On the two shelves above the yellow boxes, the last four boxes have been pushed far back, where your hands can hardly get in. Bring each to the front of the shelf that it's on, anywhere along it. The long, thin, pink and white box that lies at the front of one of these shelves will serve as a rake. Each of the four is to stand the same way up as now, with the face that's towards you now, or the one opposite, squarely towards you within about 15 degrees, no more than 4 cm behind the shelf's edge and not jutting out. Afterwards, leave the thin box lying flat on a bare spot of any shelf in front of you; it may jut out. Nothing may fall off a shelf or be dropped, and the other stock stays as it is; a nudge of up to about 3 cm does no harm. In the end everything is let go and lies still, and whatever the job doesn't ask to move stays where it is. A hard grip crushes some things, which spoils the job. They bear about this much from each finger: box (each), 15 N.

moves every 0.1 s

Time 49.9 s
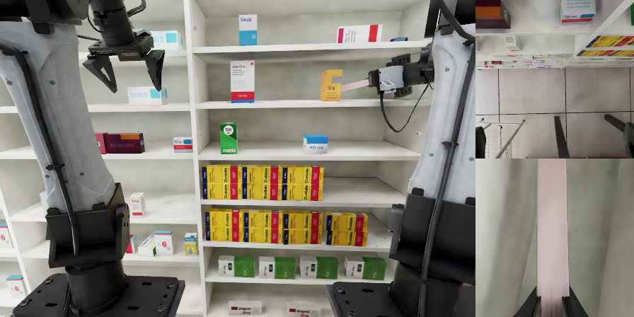C516 R596496434450513585480402503014 L445500390504590544600498495098

hold
hold
hold
hold
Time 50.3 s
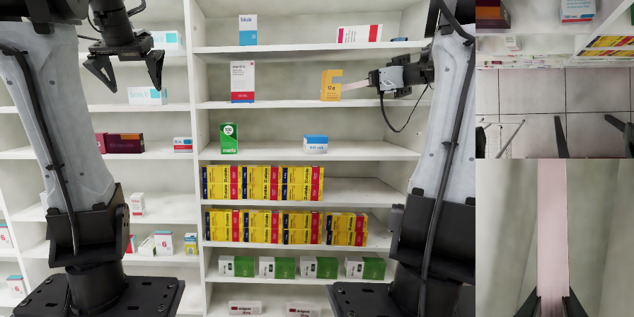C516 R595496434449513585480402503014 L445500390504590544600498495098

hold
R506497504501508499500
R512494509502515498500
R518492505502521498500
R523490502503525498500
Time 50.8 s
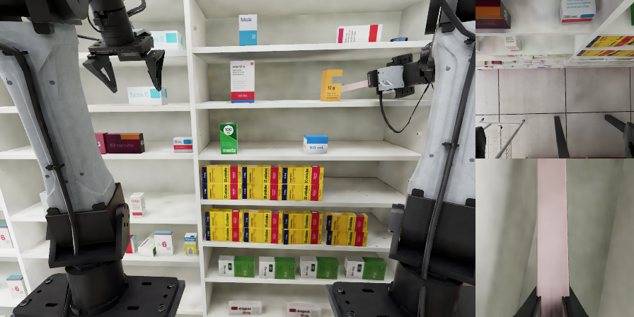C516 R597496434456514589480402505014 L445500390504590544600498495098

R525491494503526499500
R527491490503527500500
R529492485503527500500
R530492482503527500500
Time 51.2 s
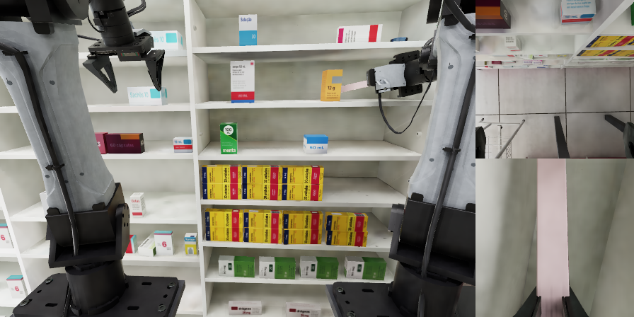C516 R601495428478514597482402510014 L445500390504590544600498495098

R531493479505527502500
R531493477506527503500
R529495476508525506500
R528494476510524508500
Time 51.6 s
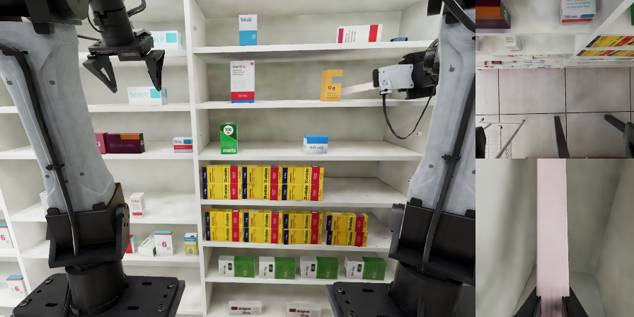C516 R606497420499512599488401511014 L445500390504590544600498495098

R527495476511523509500
R525495475511523509500
R522495478512520507500
R519495481512517505500
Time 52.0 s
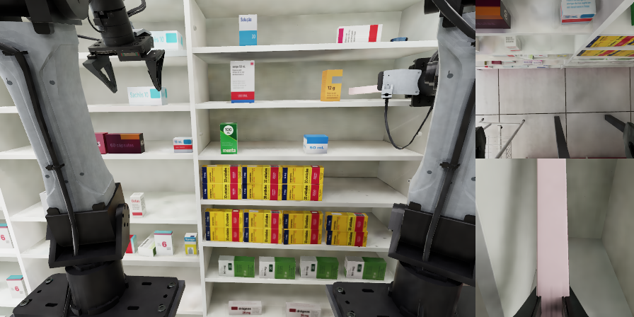C516 R609500412515507599499400507014 L445500390504590544600498495098

R517499489511512503500
R514502495509509501500
R512501498508506499500
R511498500507505499500
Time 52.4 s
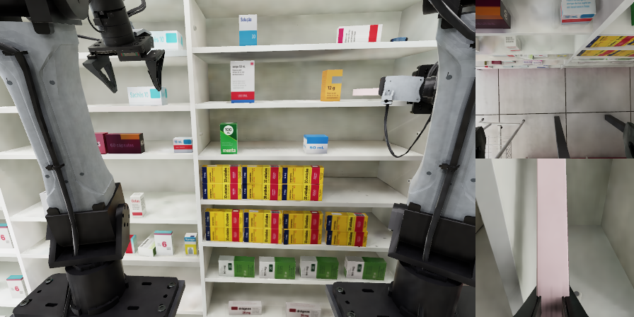C516 R611502409519502598501400502014 L445500390504590544600498495098

R509501502504504500500
R508503503502503501500
R506506504
R505509504500502501500
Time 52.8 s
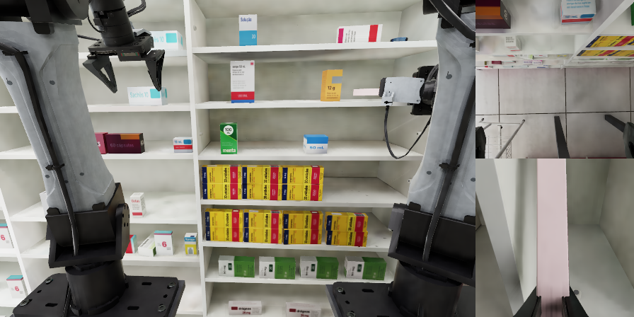C516 R611503409519501598500400501014 L445500390504590544600498495098

R504511505499501502500
R505510505
R506508504
R505507504
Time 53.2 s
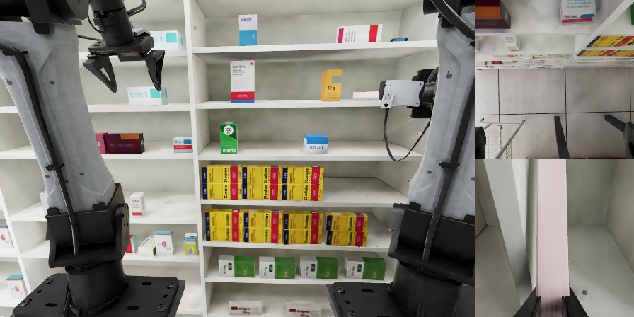C516 R611505409519503598501400502014 L445500390504590544600498495098

R505505503
R505504504
R506503503
R506503504
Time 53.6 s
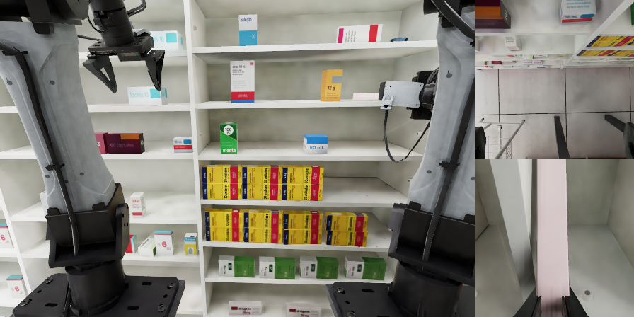C516 R611506409519503598502400503014 L445500390504590544600498495098

R505502503
R504499502
R502498501
R502498500
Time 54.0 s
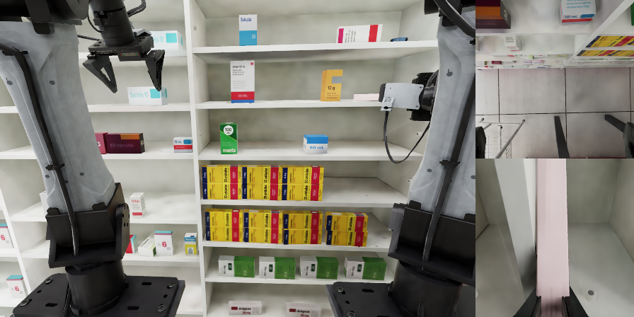C516 R612506410520503598502400502014 L445500390504590544600498495098

hold
hold
R500499501500500500533
R500499501500500500533
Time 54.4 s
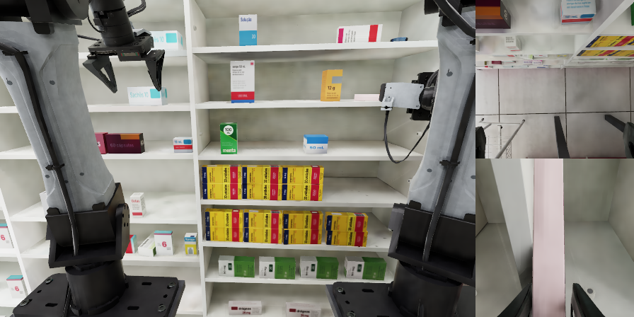C516 R612506410521502598502400502036 L445500390504590544600498495098

R500500501500500500519
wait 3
R498499496
R497499491
R496499482500499500509
R494498473500499500509
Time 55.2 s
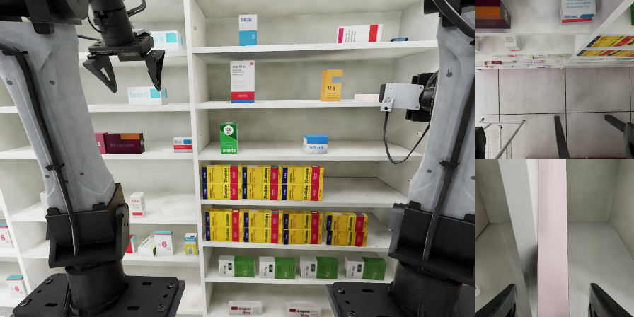C516 R612506408521502598502400502052 L445500390504590544600498495098

R492494465500499500510
R490494465499499500506
R490498474498498501500
R491502479497497502505
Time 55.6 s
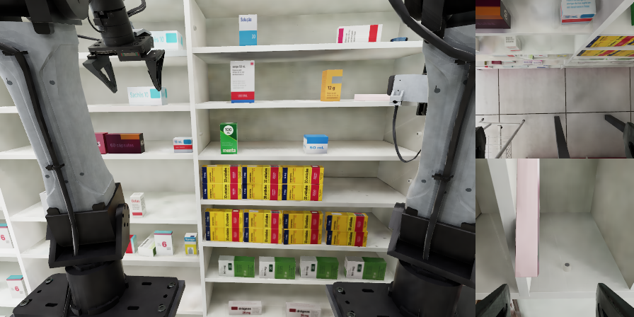C516 R610501398523498597499400499061 L445500390504590544600498495098

R492506482496497503505
R493507482496498503500
R492505484497498503500
R493505487497498502500
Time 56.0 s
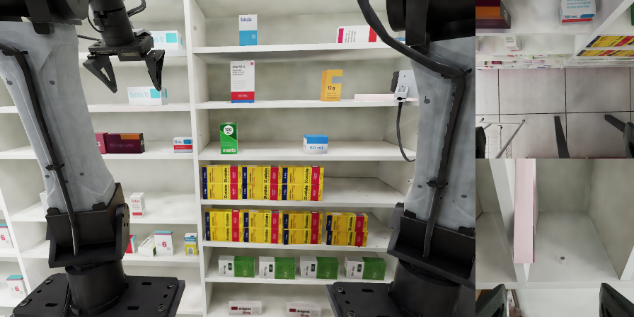C516 R609499394523499597500400499064 L445500390504590544600498495098

R494507488497498503506
R495507489497498503506
R495507488497498502500
R495506488497498502500
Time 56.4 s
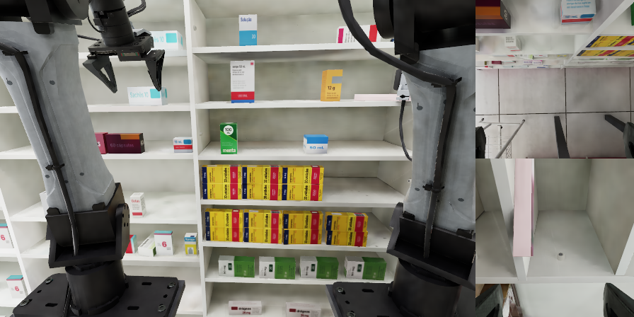C516 R609499392522500597500400500070 L445500390504590544600498495098

R495507490497498502500
R495508493498498502500
R495509496498498502500
R496509496498498502500
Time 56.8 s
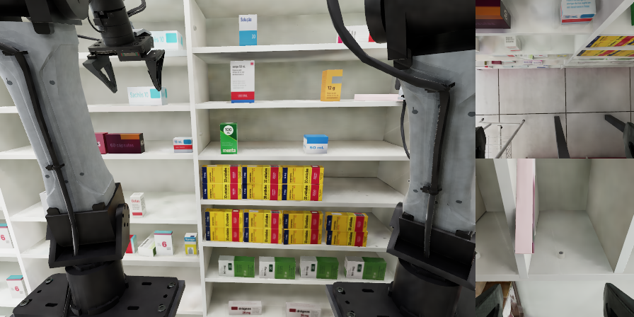C516 R608499390522500598500400500070 L445500390504590544600498495098

R497506496498498502500
R497506496
R497505497
R497504499
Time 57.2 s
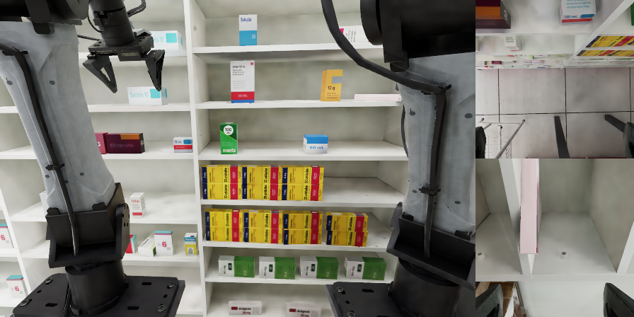C516 R608499389521501598501400501070 L445500390504590544600498495098

R498503499
hold
hold
hold
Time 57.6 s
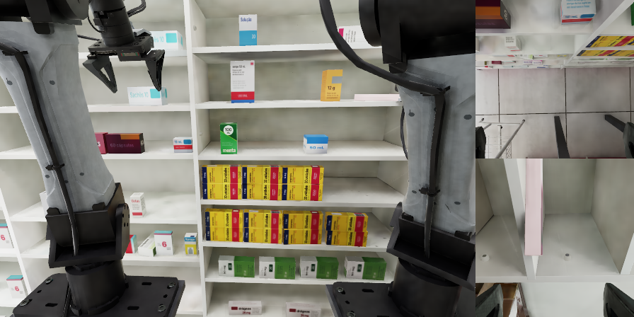C516 R607500389520502598503400502070 L445500390504590544600498495098

hold
hold
hold
hold
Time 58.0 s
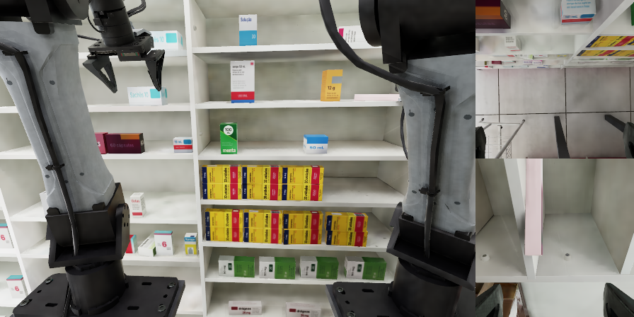C516 R607500389520502598503400502070 L445500390504590544600498495098

hold
hold
hold
hold
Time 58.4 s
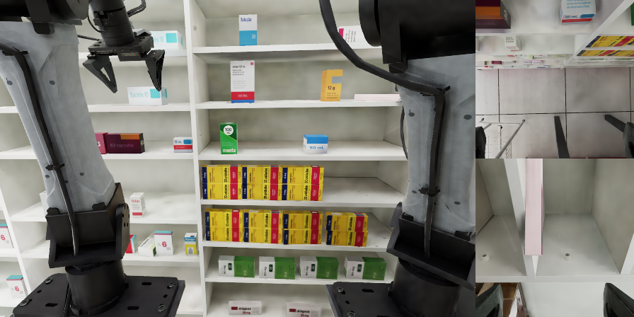C516 R607500389520502598503400502070 L445500390504590544600498495098

hold
hold
hold
hold
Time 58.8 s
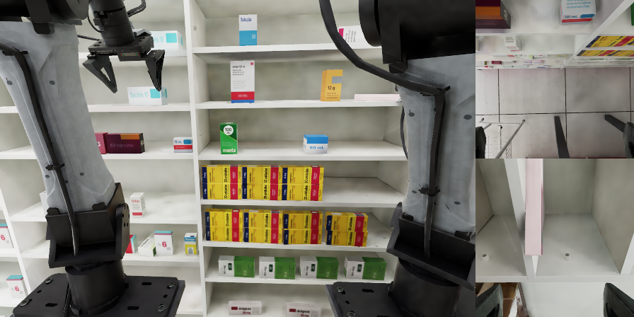C516 R607500389520502598502400502070 L445500390504590544600498495098

done
